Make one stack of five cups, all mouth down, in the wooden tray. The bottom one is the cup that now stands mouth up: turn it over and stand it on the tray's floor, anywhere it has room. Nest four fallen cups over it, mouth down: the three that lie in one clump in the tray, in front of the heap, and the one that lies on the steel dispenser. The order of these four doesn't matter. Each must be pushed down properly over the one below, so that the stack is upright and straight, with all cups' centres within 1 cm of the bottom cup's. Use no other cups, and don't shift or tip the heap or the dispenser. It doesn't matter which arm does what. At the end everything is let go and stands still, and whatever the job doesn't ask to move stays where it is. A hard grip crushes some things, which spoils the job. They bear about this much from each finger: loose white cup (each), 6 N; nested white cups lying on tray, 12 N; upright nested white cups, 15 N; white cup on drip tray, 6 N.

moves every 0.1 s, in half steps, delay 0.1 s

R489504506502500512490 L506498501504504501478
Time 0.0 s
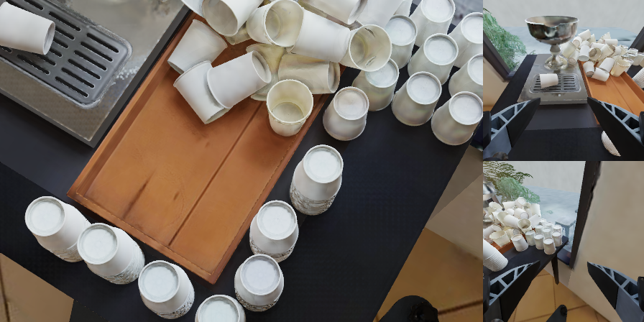C574 R593699287494555583600499507080e561691169 L424702318546558567583499445080e430693211

R480508512503502526490 L514496500509510503478
R482508511502502524494 L514498500507510503488e480490479
R482506511505500526500 L516498499507510503500e473486472
R478508512504500532500 L513502496507512507500
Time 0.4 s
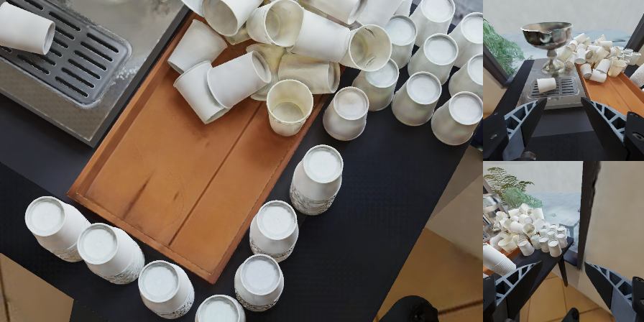C574 R589701288487553584599513507071e559692172 L426701319549555568580503440059e429692209

R486506511502502522500 L511500496507508503500
R484504513504502522500 L512498500507510503500e474486482
R476506514506500532500 L516498499509512503500e468482479
R483506509502500524500 L509504496503510506500
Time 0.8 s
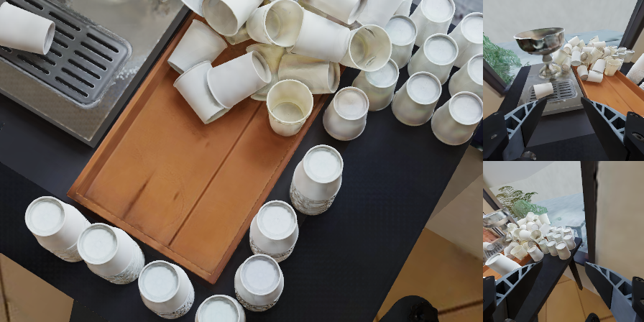C574 R585702291478547585595531507071e556694176 L429700319552552568575509435059e425691206

R486506511502502524500 L509502496505510505500
R478504514505500530500 L512496500509512505500
R483504509504500524500 L510498498507510503500e476484488
R483504509502500524500 L512498500507510503500e469482487
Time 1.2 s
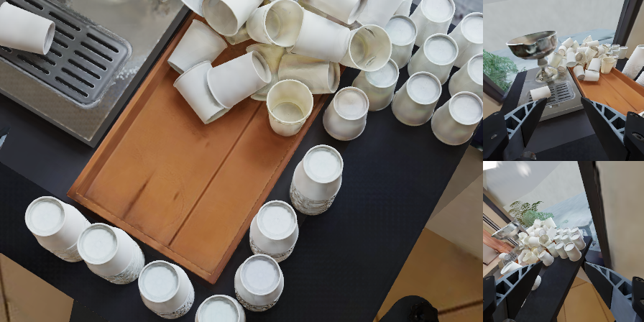C574 R581703293470541586587548508071e552695179 L431700318556550566570514430059e423689205

R478506512503500530500e494504511 L512502498505512505500
R484504511504500522500e499502504 L510502498505510503500
R483506509502498522500 L510498498507510503500
R478506512503498530500 L514496500507512505500
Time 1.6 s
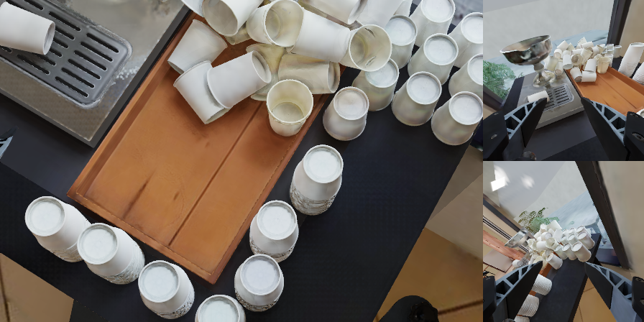C574 R578704295463533587578562510071e551696181 L433700318559548565565519426059e419687203

R482504511504498524500 L510498500505510503500e475484496
R482502511504498522500 L511496502507510503500e471482497
R476502512505498528500 L512502498505512505500
R480502512504498524500e500500502 L512500498505512505500
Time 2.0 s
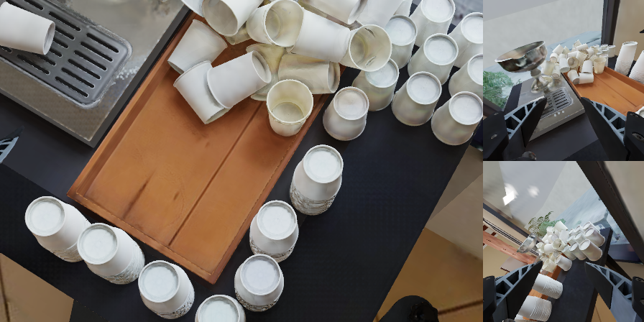C574 R574705297457523587565575513071e549697184 L436699318563546563559525423059e416685203

R480502512504498524500e506500499 L510498498505512503500
R478506512502496524500 L510496500507512503500
R478508512502496522500 L511496502507510503500
R476500512504496522500 L511496502505510503500e478484502
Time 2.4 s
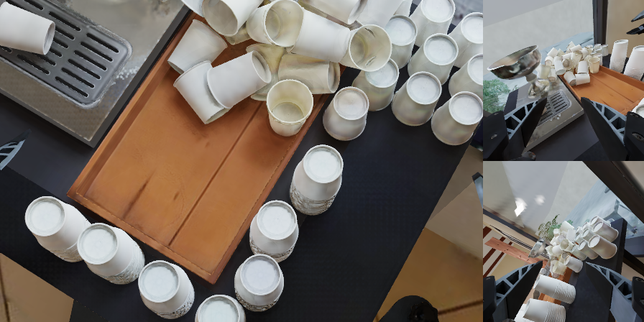C574 R569705299452513587551584516071e549697186 L438699318567545559552529420059e414684204

R474498513504496522500 L513496502505510503500e474482503
R472500515504496524500e509500503 L510500498505510503500
R480500512503496518500e515500495 L508502499504508501500
R483506507502494510500 L506500499502506502500
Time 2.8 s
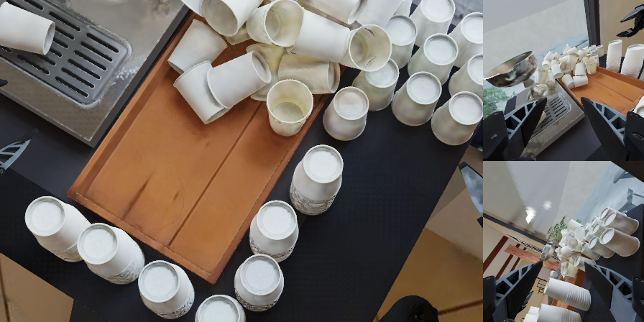C574 R564705302448502585537591520071e548697188 L440698318570544557546533418059e411682205

R477502510501494508500 L506498501502506502500
R474496515502494510500 L506496501503508504500e481486505
R474494515502494512500e514500500 L506496501502508502500e478484504
R472496515502494512500e522500496 L506500499502506502500
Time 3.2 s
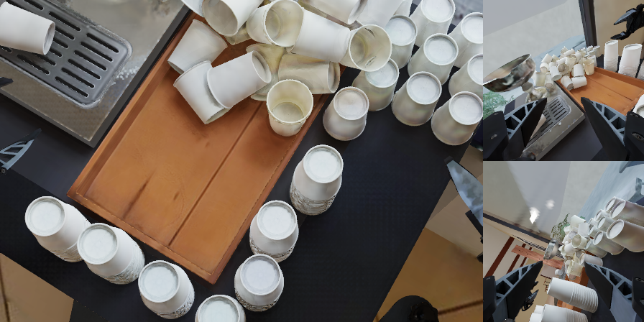C574 R559705304445497583529593523071e550698189 L441697318572543555542535417059e410681206

R477504510501494506500 L506502499502506502500
R477504510500494500500 L506500501502506502500
R476500512499494496500 L506498501502506502500
R476498514497494494500e528498497 L506498501502506502500e485488505
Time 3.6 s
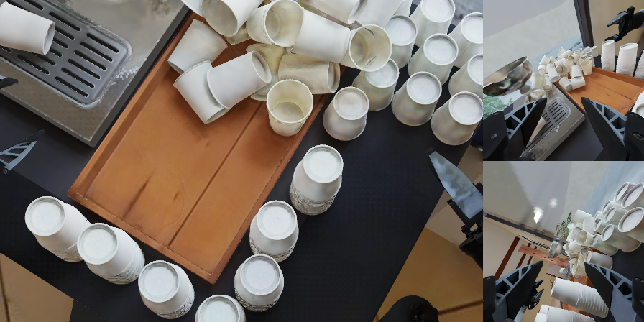C574 R554705307441495581525594524071e553698189 L443697318574542553539537416059e408680207

R474498515497492494500e536498496 L506498501502506502500e483486505
R475502510499492492500 L506500499500506502500
R478500512499494494500 L506500499502506502500
R480500512499494494500e529498501 L504500499502506502500
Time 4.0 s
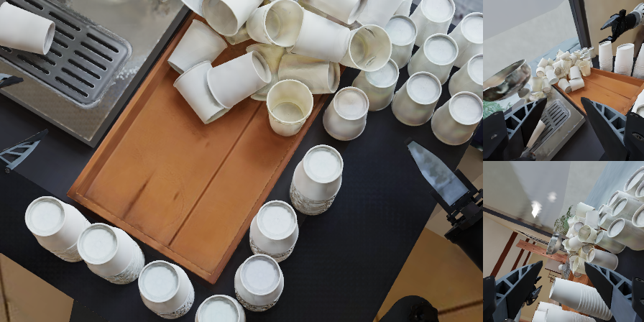C574 R549705309437498578527593524071e557697189 L444697318575542551536539415059e406679208

R480500512496494489500e538496499 L506498501502508502500
R480508512495492481500 L511496502504510501500
R476502512495492481500 L513496502504510501500
R480500512495492485500 L510496500502508502500e481484509
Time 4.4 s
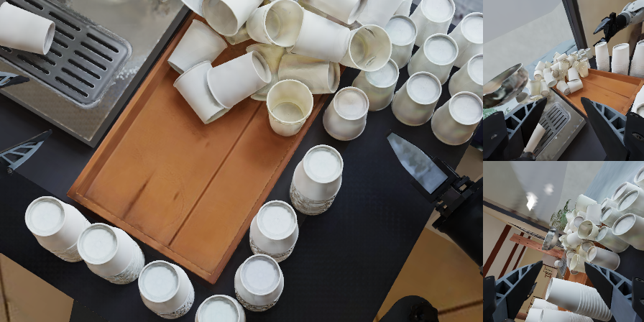C574 R544706312434507575534591522071e562697190 L446697318578541547531541414059e405678209

R480498512497492482500e540494509 L513494502504510501500e478480514
R478504514494492477500e546492510 L514500500502514502500
R482504511494492477500 L514500501502512502500
R480502512493492475500 L515494503504514501500
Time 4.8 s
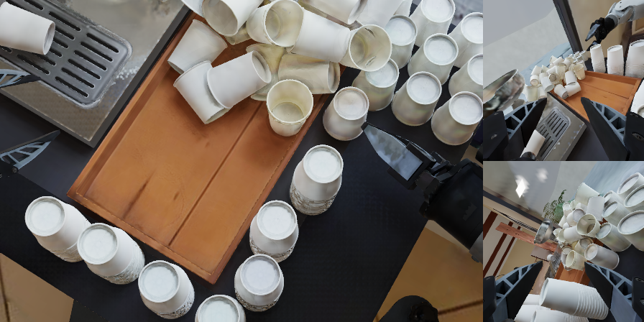C574 R540707314432520571545587520071e567696193 L448696318581540543524543413059e403676212

R476504514491492471500e527496526 L519494503504516499500
R482496513495494481500e534492520 L515494503504512499500
R486500511494494477500 L517494503502512498500e480480522
R482506513490494469500 L523492502501516496500e477474529
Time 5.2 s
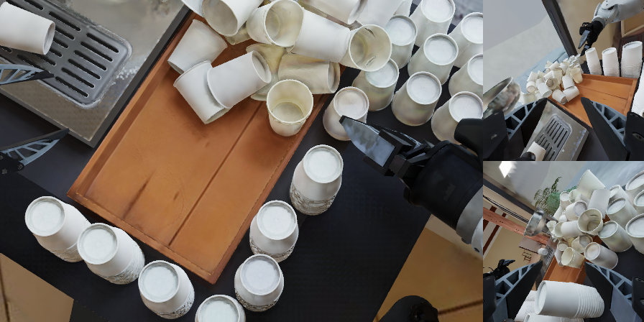C574 R536709316434536566559579516071e572695198 L452695319585538536516545412059e402675216

R482494511496494480500e541486527 L514498501502512500500
R488498510496494478500e546482532 L516498501502512498500
R488510512490494469500 L523494502501514494500
R488496512494494479500 L515494503499510496500e486480523
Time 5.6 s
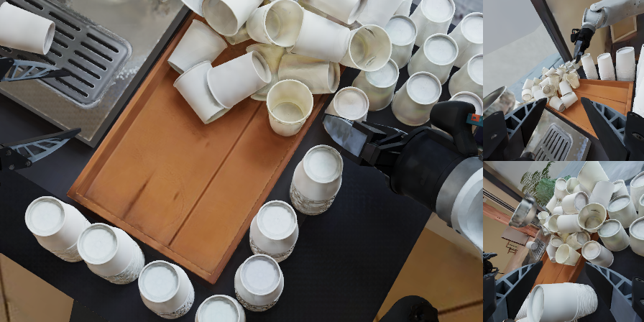C574 R532712318439552560571569514070e578693204 L456694319589535528510546412059e399673221

R488492514496494480500e532480543 L515492503499510494500e484478523
R486504513491494471500e538474554 L521494502499512492500
R492498512494496479500 L517498503499508494500
R493494516496496478500 L517494505501508492500
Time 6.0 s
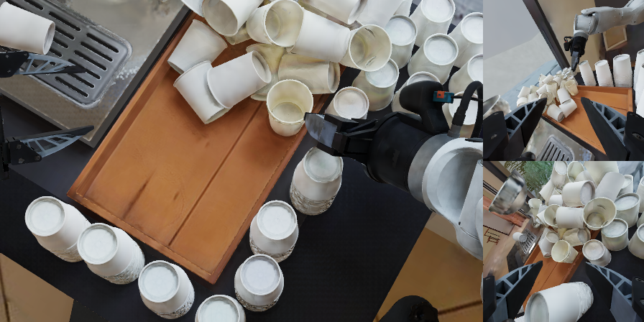C574 R528712320446565554581557513070e583690213 L460693319593530521506545411059e398671226

R486506513491494471500e511476561 L525492502498512488500e495488529
R482496513495494481500e519474551 L519494503499508492500e490482522
R493492518496498480500 L513498504499506494500
R495502515491498475500 L519492503498506490500
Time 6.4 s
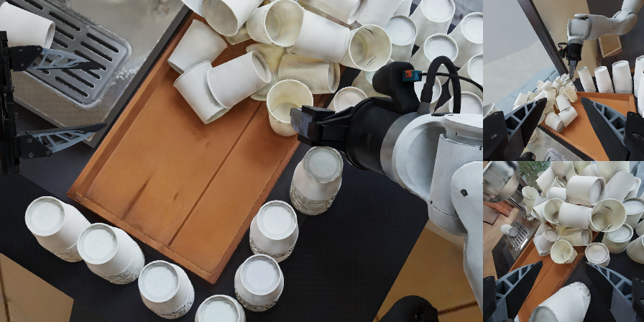C574 R526714321456576548589544513070e585686223 L464691320596524515503544410059e398670231

R480498512493496481500e502472557 L521494502498506490500
R480496514495496483500e512464555 L521494502498506490500e499492518
R497498517496498478500 L519494503498504488500e495488519
R495496517496498480500 L513498502499504492500
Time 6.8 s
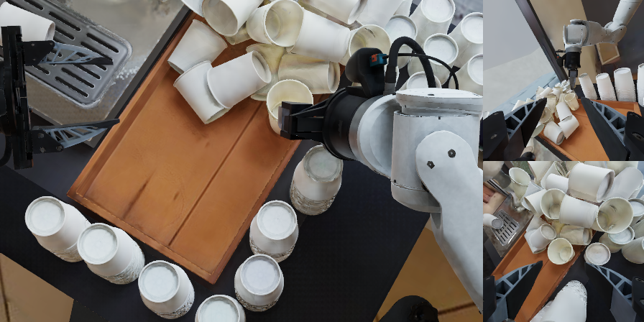C574 R523716322467585542594531512070e585681233 L468690320598517511503543410059e399670234

R486496511496496487500e502468544 L511498502499504494500
R485498509496496489500e508462543 L513494502499504494500
R500496514498500486500 L514496501499504492500e500494512
R498496513498500486500 L513496502499502492500e496490513
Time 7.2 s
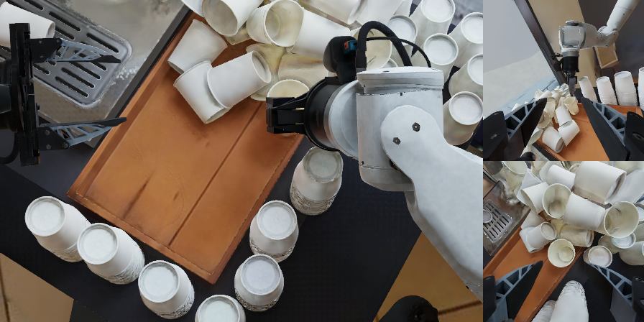C574 R521716324476589538597521513070e584676241 L471689320599512508502542409059e399670236

R489498508496498491500e500466536 L508500501499502496500
R489498506497498492500e507460537 L507496503
R502494514498500490500 L509496503499502496500
R502496512499500492500 L508498501
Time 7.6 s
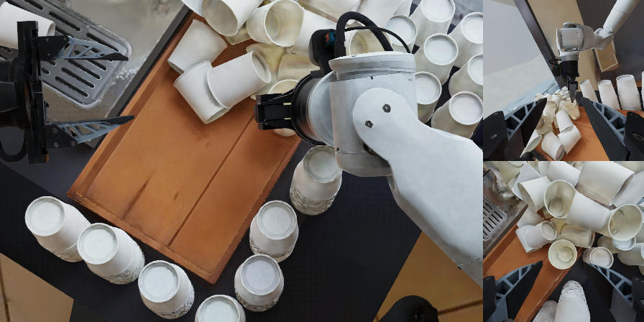C574 R520717325482592535598514513070e584670247 L472688321599509507503542409059e399669238

R493498505499500492500e501468528 L508498501499502494500e495490509
R491502504498498490500e502458532 L508496501499502494500e494488511
R498494513498498488500 L504502501
R496494513498500490500 L505498503500500498500
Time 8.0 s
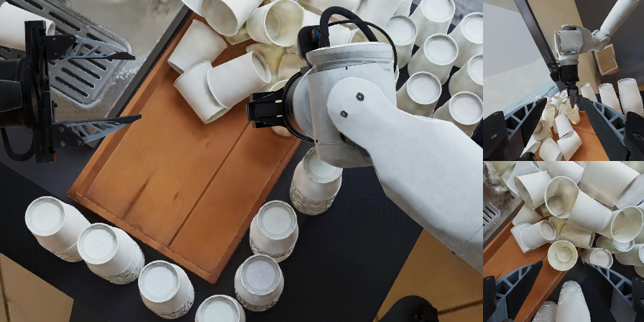C574 R519718325488594533599508513070e583665252 L474688321600505505503541409059e400669240

R489498508498500490500 L506496501499502496500
R489502504496498491500e489460530 L508496501499502494500
R489500504496498491500e492450534 L510498500499502494500e500494510
R500490514501500494500 L508498501e495488509
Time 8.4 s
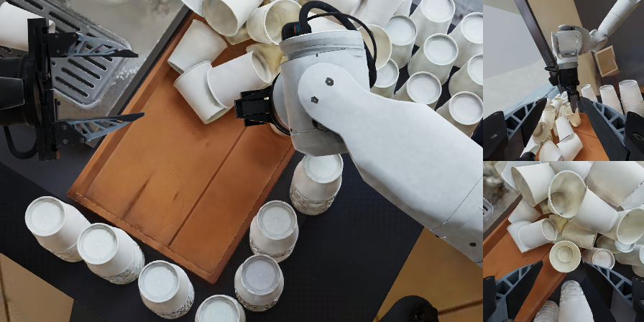C574 R517719326494595529599502514070e580661257 L475687321600502505503540409059e400669241

R500490510
Re501488506
Re501490504
R503498504
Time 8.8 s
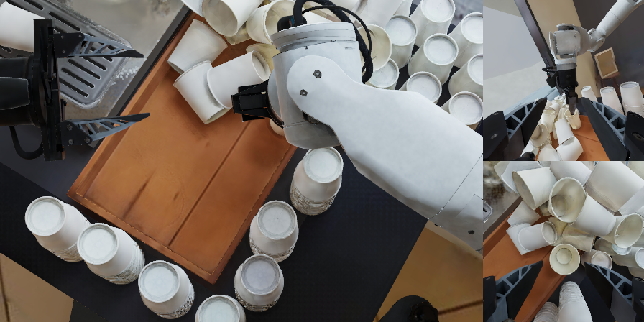C574 R517718327496595530599500514070e580657259 L476687321600502504503540408059e400668241

hold
hold
hold
hold
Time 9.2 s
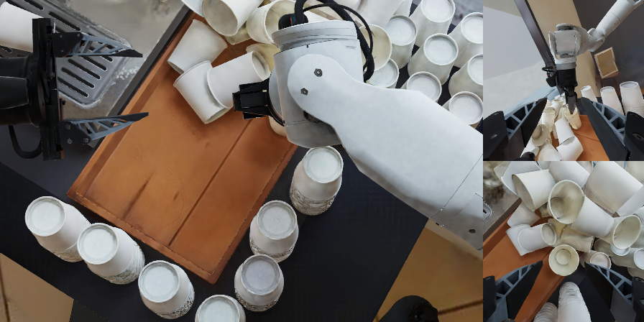C574 R517718327496595530599500514070e580656259 L476687321600502504503540408059e400668242

hold
hold
R500508500
R500518502
R502522500e501484508
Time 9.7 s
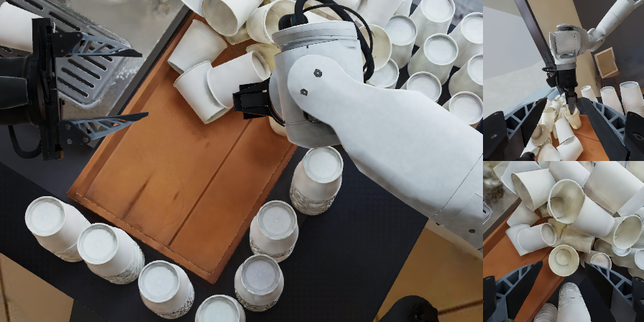C574 R518719327496595530599500514070e580656259 L476687321600502504503540408059e400668242

R500516498e502476510
R506504509
R502506510
R499514504
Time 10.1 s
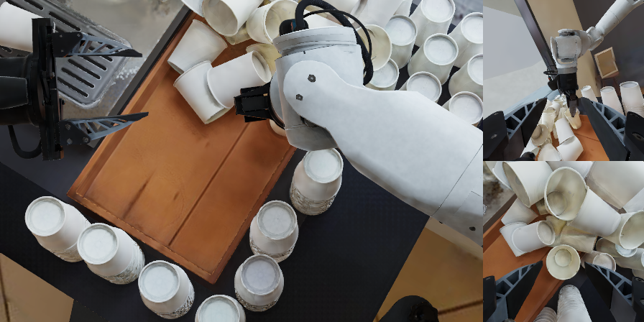C574 R518722328496595530599500514070e581654260 L476687321600502504503540408059e400668242

R496514501e493490507
R496514501e495486509
R499506506
R499506506
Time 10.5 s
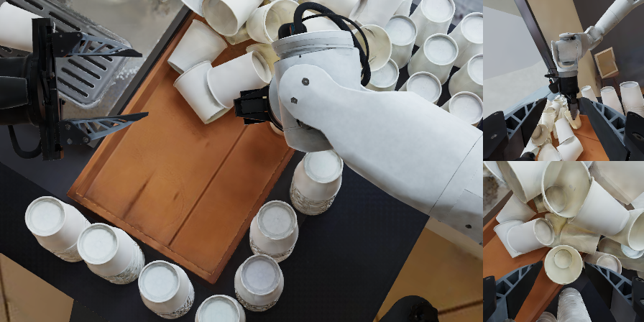C574 R518725328496595530599500514070e580653261 L476687321600502504503540408059e400668242

R499508504
R498506500
R498508500
R496510501
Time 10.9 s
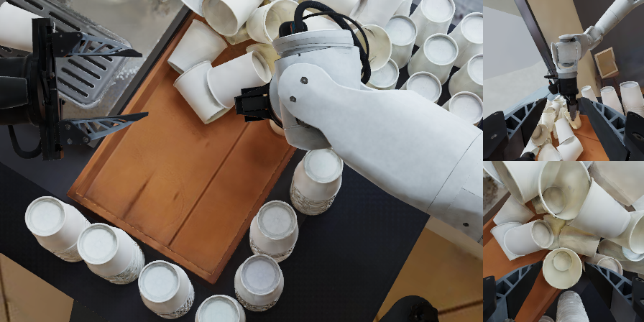C574 R518726329496595530599500514070e580653261 L476687321600502504503540408059e400668242

R496512501
R496510501
R498510500e493492505
R498510500e493492507
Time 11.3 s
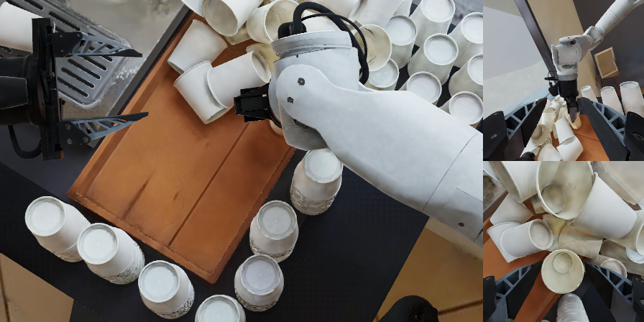C574 R518728329496595530599500514070e579653261 L476687321600502504503540408059e400668242

R499506506
R497504505
hold
hold
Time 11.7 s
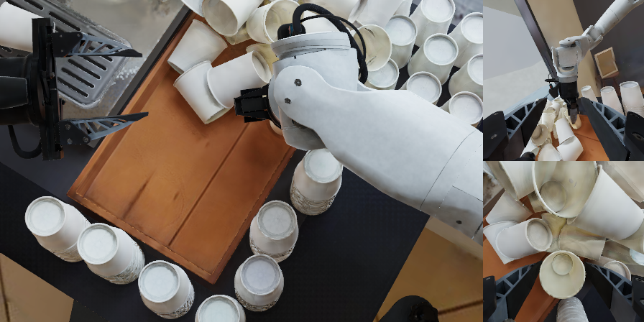C574 R518729330496595530599500514070e578652262 L476687321600502504503540408059e400668242

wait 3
R500500500500500498495
R500500500500500498495
R500498500500500500494
R502498500500500500494
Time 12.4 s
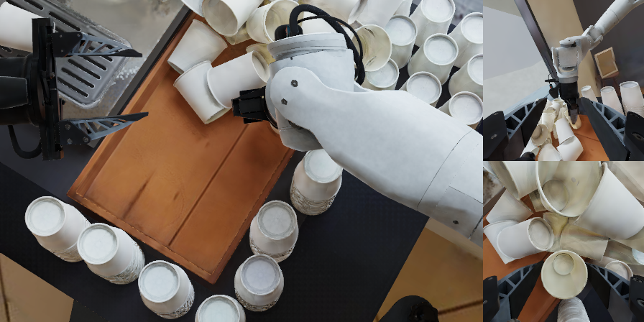C574 R517730330496595530599500514066e578653262 L476687321600502504503540408059e400668242

R502498500500500500494
R500498500500500500494
R500500500500500500494
R500500500500500500494
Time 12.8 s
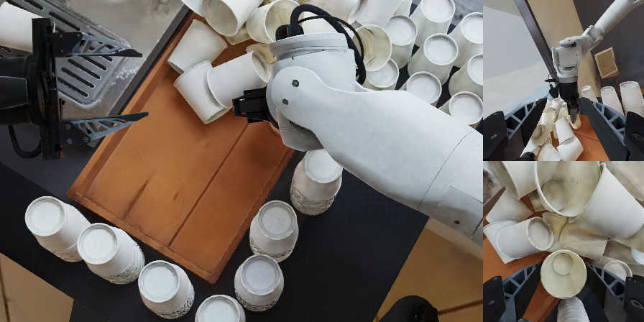C574 R517729330496595530599500514058e578653262 L476687321600502504503540408058e400668242

R500500500500500500494
R500500500500500500495
R500500500500500500495
R493492495500500500507
R486482490
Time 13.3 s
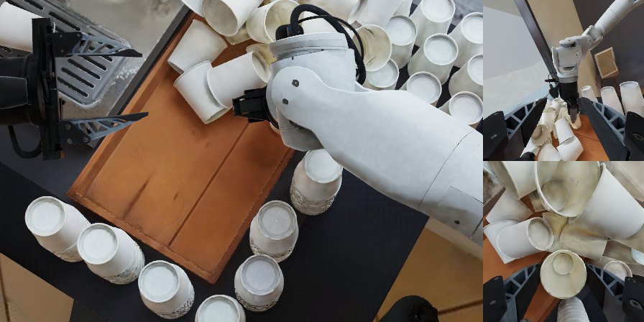C574 R517729329496595530599500514058e578652262 L476687321600502504503540408058e400668242

R480478489
R480478491
R487486494
R489482496499498504500 Le492486503
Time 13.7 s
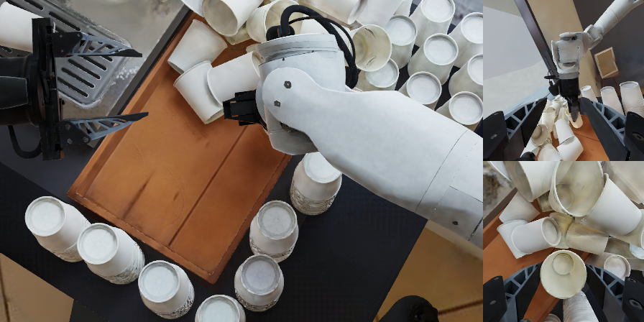C574 R514726328496595530599500514058e578652262 L476687321600502504503540408058e399668242

R491476495500496510500 Le491484504
R493470497500496512500
R497472496500498510500
R498482498499498506500
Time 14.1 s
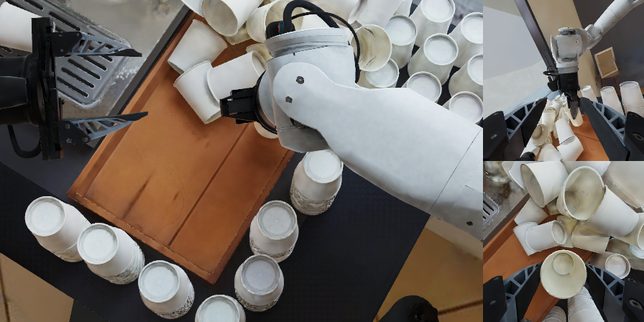C574 R512721326490595529599506516058e581650262 L476687321600502504503540408058e399666242

R493482495499496514500
R491478494501496526500
R497480494500496524500
R501484492498496523500
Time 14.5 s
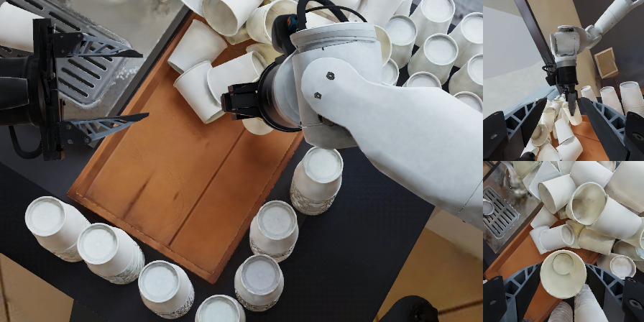C574 R510716326476593529596519519058e585650259 L476687321600502504503540408058e398666242

R493478493499496529500 Le492486503
R497484496500498522500 Le492486503
R499486496502498522500
R491478494503494530500e534500474
